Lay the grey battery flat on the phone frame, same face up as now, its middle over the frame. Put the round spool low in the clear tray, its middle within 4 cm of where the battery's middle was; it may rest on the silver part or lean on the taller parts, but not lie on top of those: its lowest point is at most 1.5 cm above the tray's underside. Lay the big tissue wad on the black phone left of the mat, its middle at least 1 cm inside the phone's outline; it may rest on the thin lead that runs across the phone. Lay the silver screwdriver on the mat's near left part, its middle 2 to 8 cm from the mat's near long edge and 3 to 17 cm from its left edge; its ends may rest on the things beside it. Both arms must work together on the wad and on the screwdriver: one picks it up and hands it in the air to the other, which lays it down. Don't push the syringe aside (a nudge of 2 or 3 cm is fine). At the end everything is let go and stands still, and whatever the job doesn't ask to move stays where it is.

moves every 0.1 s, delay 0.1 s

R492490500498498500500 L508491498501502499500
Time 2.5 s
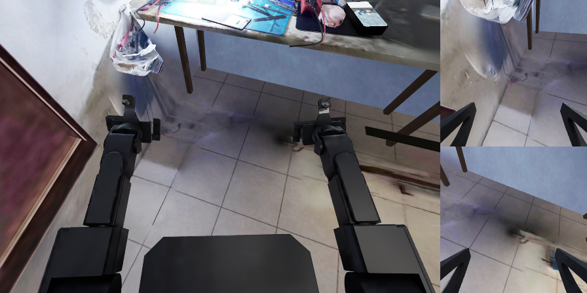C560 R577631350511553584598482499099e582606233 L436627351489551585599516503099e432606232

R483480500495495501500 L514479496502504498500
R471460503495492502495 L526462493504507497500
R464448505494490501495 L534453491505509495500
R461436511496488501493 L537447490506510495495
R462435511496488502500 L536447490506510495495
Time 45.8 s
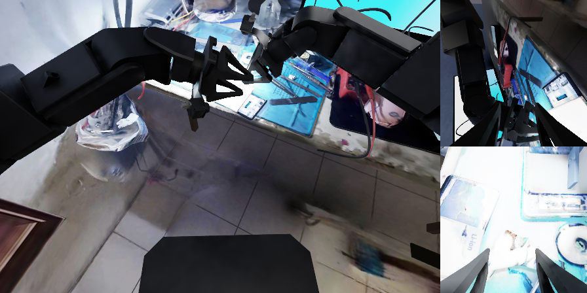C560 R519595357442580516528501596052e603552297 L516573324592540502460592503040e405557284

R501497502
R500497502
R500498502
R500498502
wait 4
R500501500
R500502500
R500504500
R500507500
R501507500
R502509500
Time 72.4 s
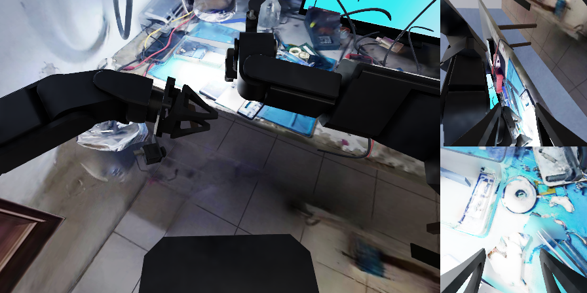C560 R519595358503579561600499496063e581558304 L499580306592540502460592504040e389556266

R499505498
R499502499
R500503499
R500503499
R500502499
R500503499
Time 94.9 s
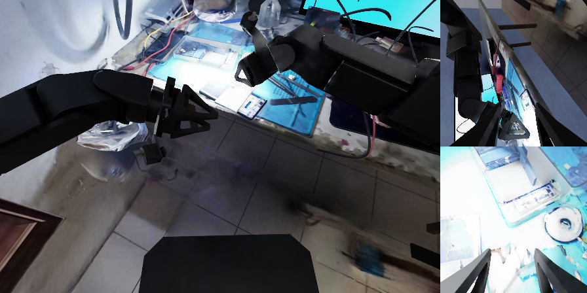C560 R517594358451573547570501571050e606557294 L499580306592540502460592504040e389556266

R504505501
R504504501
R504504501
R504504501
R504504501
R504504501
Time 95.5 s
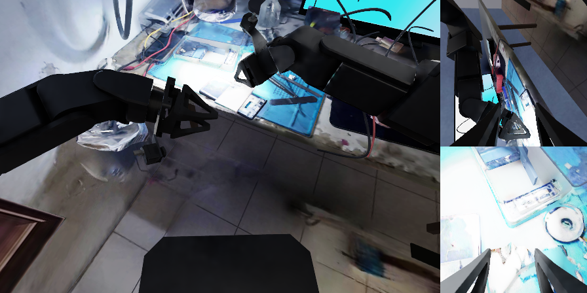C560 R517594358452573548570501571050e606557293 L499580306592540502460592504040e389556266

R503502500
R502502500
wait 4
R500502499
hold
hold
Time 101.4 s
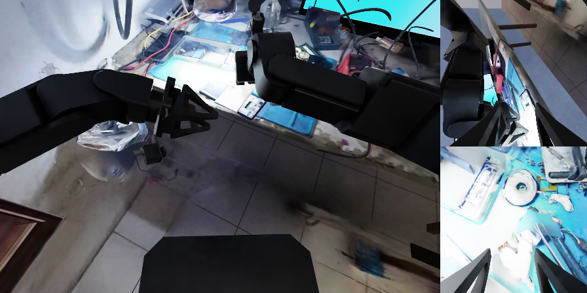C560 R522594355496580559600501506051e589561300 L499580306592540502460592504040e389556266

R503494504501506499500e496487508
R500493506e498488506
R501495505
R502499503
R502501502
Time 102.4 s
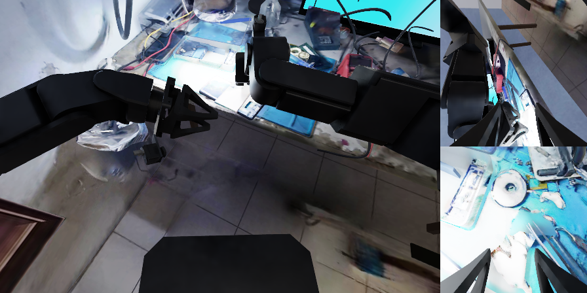C560 R523595356500579561600499501051e588560301 L499580306592540502460592504040e389556266

hold
R500500500499501501500
R501499499
R500499499499501502500
R500498499
R500499499499500502495
R500499499499500501495
R501499499499501501495
R501498500500500501495
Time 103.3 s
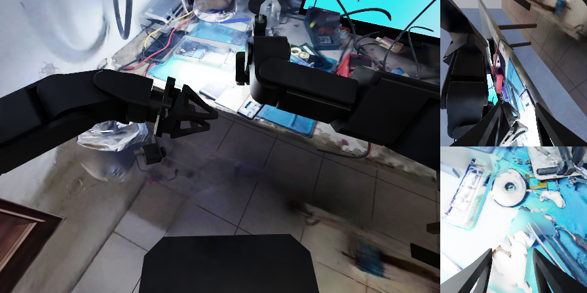C560 R523595356500580560600500500046e588560301 L499580306592540502460592504040e389556266

R500499500500500501495
R501499500500501501495
hold
hold
hold
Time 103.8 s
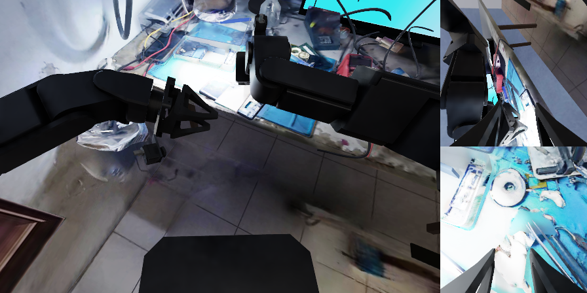C560 R523595356500580560600501500040e588560301 L499580306592540502460592504040e389556266

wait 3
R498500500500496500500
R496500501500493500500
R496500502500491500500
R499501504500489500500
R502501504500492500500
R504501503501491500500
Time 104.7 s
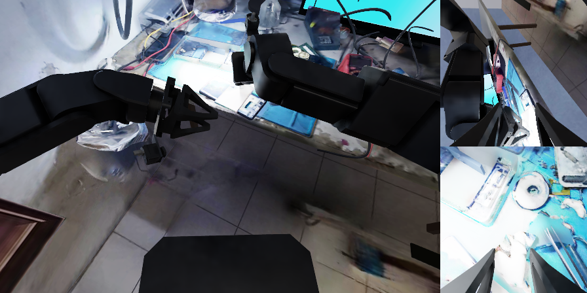C560 R519595356489580559599502517040e591561299 L499580306592540502460592504040e389556266

R500501502501486500500
R505501501500485500500
R507501502500485499500
R508500503501485499500
R507500503501484499500
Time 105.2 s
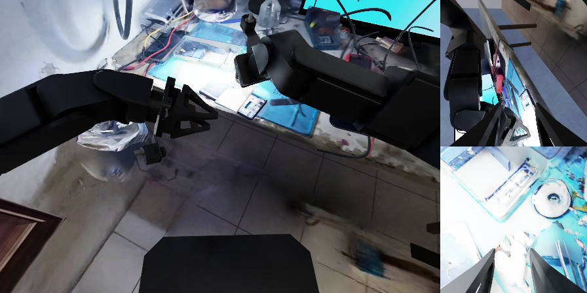C560 R517595355469579553588502548039e599560296 L499580306592540502460592504040e389556266

R509500505501485499500
R511501507500486498500
R512501509500486498500
R511500510501486499500
R512501510501486499500
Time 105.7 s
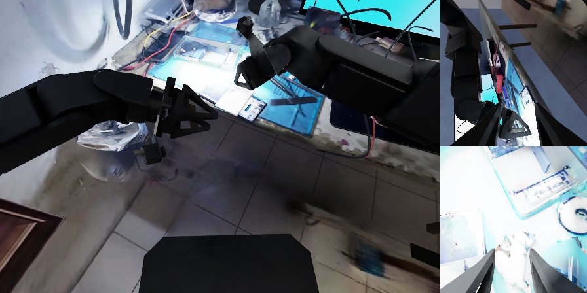C560 R516595354451578539566503575039e605556294 L499580306592540502460592504040e389556266

R512501510501486499500
R512501511502486498500e503490502
R511501510502486498500e500490504
R510501511501486500500
R509501511501486499500
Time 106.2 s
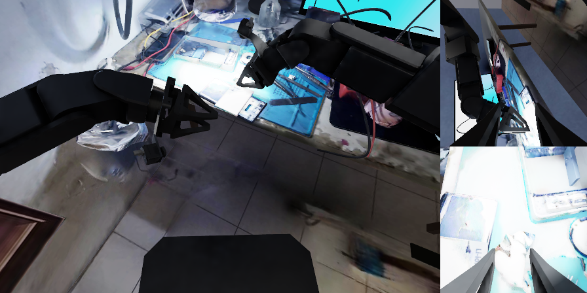C560 R516595353439576522537503593039e606552295 L499580306592540502460592504040e389556266

R509501512501486498500
R506501510501485499500
R503501510501489499500
R504501510501493498500
R504501508501496498500
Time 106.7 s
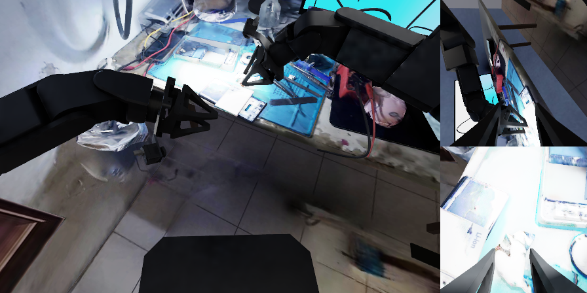C560 R518595354433574507513502599039e604547299 L499580306592540502460592504040e389556266

R503501508
R502501506
R502501505
R502501505
R501500503
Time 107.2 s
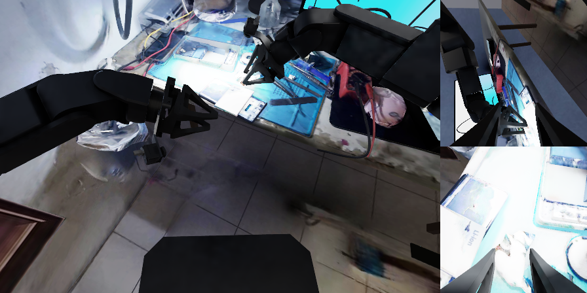C560 R518595355434575507512502599039e602546300 L499580306592540502460592504040e389556266

R501500502
hold
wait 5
R500500500501500500508
R500500500502500500508
R500500499501500500506
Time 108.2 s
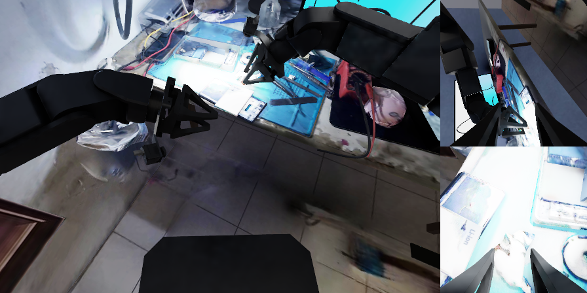C560 R518595356435575508512500599045e602545300 L499580306592540502460592504040e389556266

hold
R500500498500500500495
R499500498500500501495
R499500499500500501495
hold
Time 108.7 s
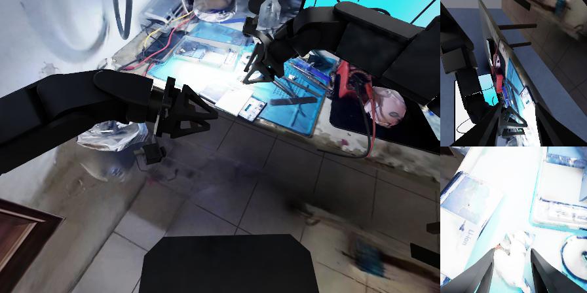C560 R518595356435576508512500599041e602545300 L499580306592540502460592504040e389556266

hold
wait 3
R500496498
R500492496
R501490488500495500500
R505491483500490500500
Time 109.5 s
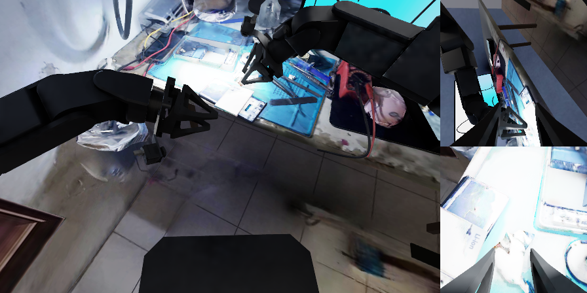C560 R517594353435575505508500600040e602545300 L499580306592540502460592504040e389556266

R507493483501489500500
R506495487501490500500
R505498487501491499500
R500500500500500500500
R500500500500500500500
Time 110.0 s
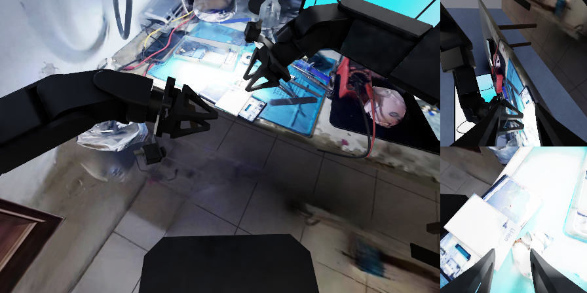C560 R518592346434575496494500600040e604544299 L499580306592540502460592504040e389556266

R501501497
hold
hold
hold
R502501503500504499500
R503500506500508498500
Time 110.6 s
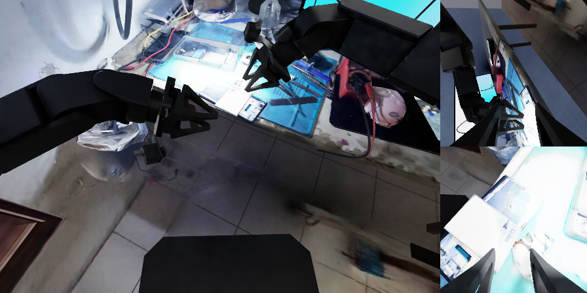C560 R517592346434575497495500600040e605544299 L499580306592540502460592504040e389556266

R505500507499513497500
R506501510499516496500
R505501507499515496508
R503502505499515497508
R501506500499509499506
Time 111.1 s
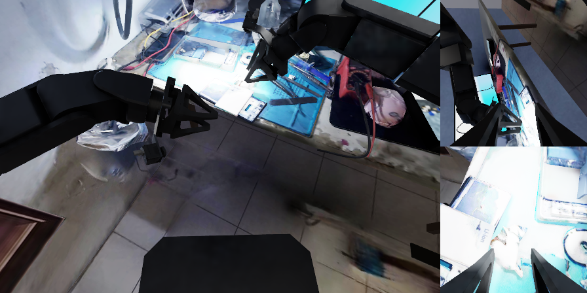C560 R519590353441579515524499597046e607544298 L499580306592540502460592504040e389556266

R501508497499503500500
R502509499
R502509500
R502510500
R503511501
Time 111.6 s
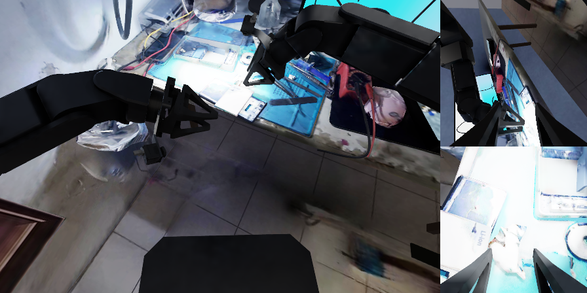C560 R519593352441579516525499597047e607545297 L499580306592540502460592504040e389556266

R504509504
R505508507
R505507508
R504505509
R499503505
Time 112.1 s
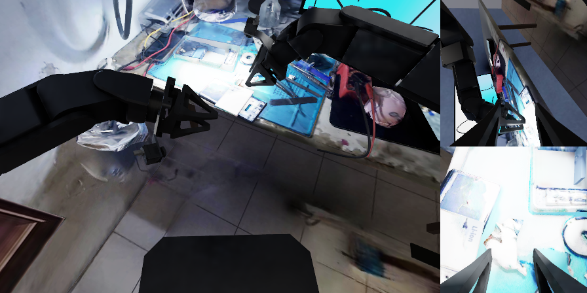C560 R521595354442580516526500596047e607546297 L499580306592540502460592504040e389556266

R496502502
R493501499
R492501498
R490500496
R491501495
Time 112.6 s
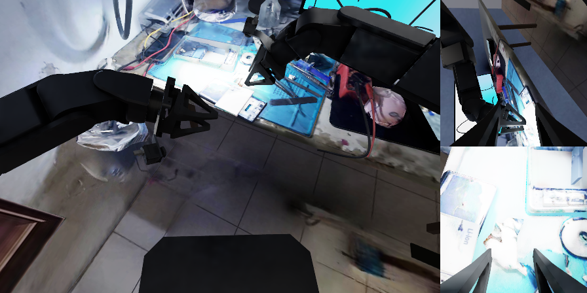C560 R520595354442580517528500596047e606546298 L499580306592540502460592504040e389556266

R493502496
R496503498
R496503498
R496503498
R497503498
R499503499
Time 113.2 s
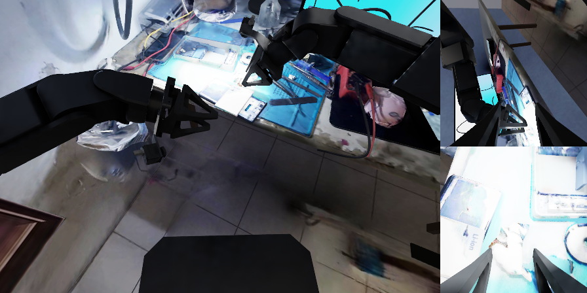C560 R518595354442580516527500596047e606546298 L499580306592540502460592504040e389556266

hold
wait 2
R499500501
R498500501500499500500
R497500502500497500500
R497500504500496500500
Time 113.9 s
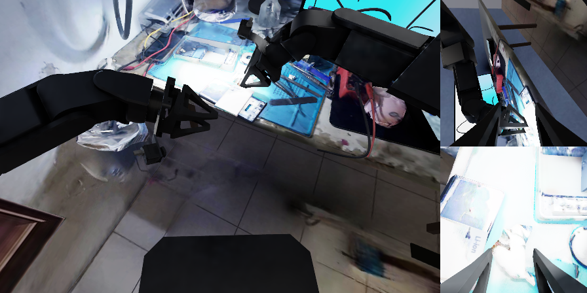C560 R517595352441579514524500597047e605547298 L499580306592540502460592504040e389556266

R498499507500498499500
R497500507500498499500
R498501505
R501502504
R502501503
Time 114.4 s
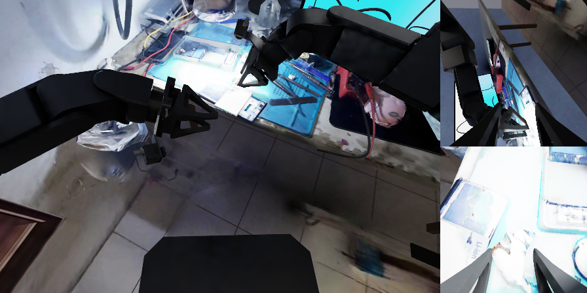C560 R515595353440579512520501598047e602547300 L499580306592540502460592504040e389556266

R502501503
R502501503
R502501503
R502501503500500499495
R502501502500500499495
R502501502500500499495
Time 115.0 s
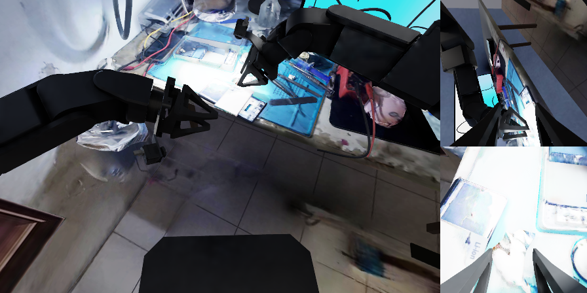C560 R515595354440579512520501598043e602546300 L499580306592540502460592504040e389556266

R501501500500500500495
R501501500500500500495
hold
hold
hold
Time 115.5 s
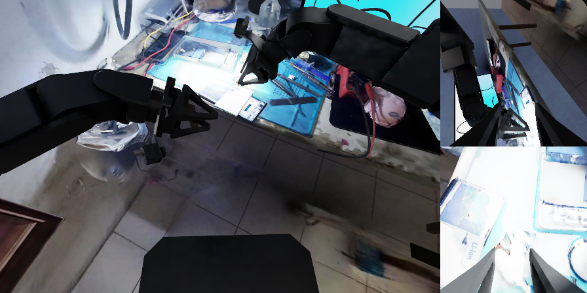C560 R515595354440579512520500598039e602546300 L499580306592540502460592504040e389556266

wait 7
R500499500500500500507
R499498500500501500507
R498499500500504500506
R497499501500505500500
R496498498
R496499497500501502500
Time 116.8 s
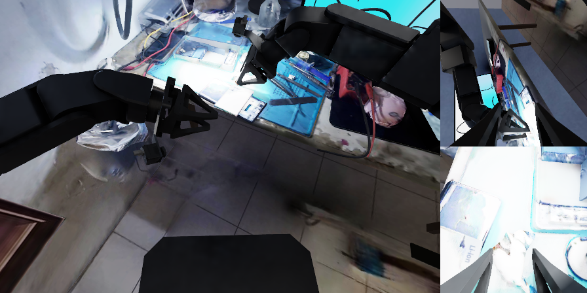C560 R515595355442580515524500597045e602546300 L499580306592540502460592504040e389556266

R497499498
R498500497
hold
hold
R500499501500501501495
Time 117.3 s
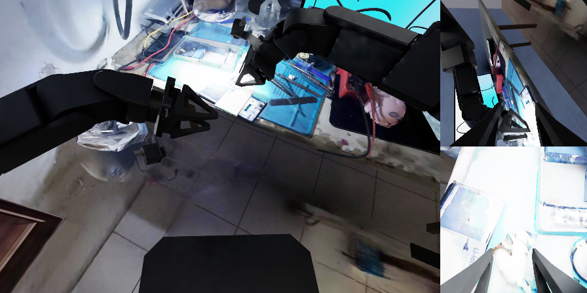C560 R514595354442580514524500597045e602546300 L499580306592540502460592504040e389556266

R500499501500501500495
R501499501500501500495
hold
hold
hold
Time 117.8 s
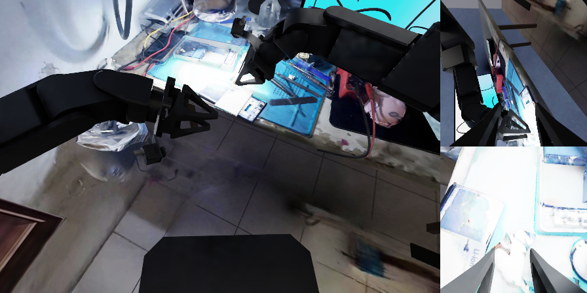C560 R514595354441580515525500597040e602547300 L499580306592540502460592504040e389556266

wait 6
R500500500500500500511
R500500499500500500511
R500500500500500500506
hold
hold
hold
hold
hold
R499500500501502501500
R498500500501505503500
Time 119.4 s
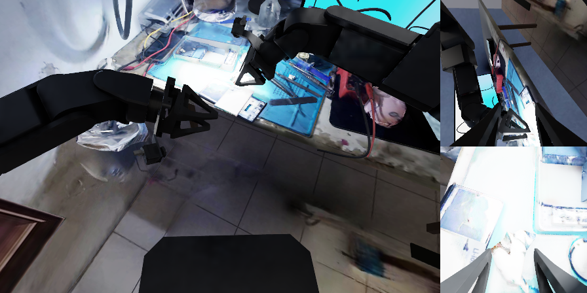C560 R514595355441579517527500596049e603547299 L499580306592540502460592504040e389556266

R497501498502508505500
R497500500503511506500
R497500497502507504500
R497499496501503503500
R498500498
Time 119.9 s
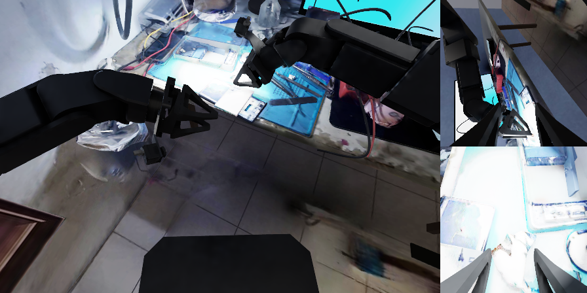C560 R513595355438574526540500592049e605551296 L499580306592540502460592504040e389556266

hold
hold
hold
hold
hold
R500500501
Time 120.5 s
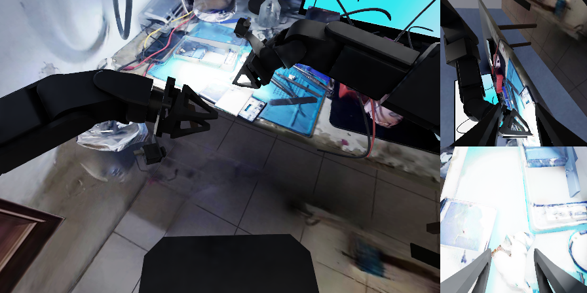C560 R513595355438574527540500592049e605552296 L499580306592540502460592504040e389556266

R499500501501501499500
R498500502
R495500500500500499500
R495500500
R496500500
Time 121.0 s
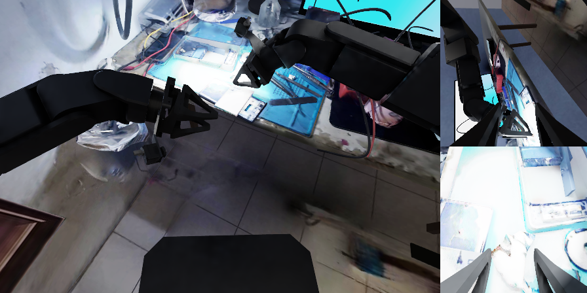C560 R514595356439574529542499591049e605552296 L499580306592540502460592504040e389556266

R497500501
R497500501
R497500501
R497499501
R497499501500500500495
R497500500500500500495
R497501500500500500495
R501501501500501500495
R503501501500501500495
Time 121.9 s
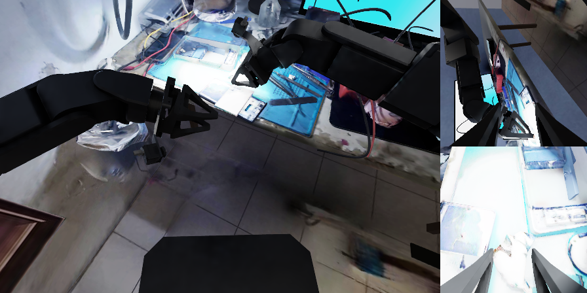C560 R512595356439574529542499591041e604552296 L499580306592540502460592504040e389556266

R502501500
R502501500
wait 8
R502500500
R503500499
R506500499499499499500
R509500498
R512500499
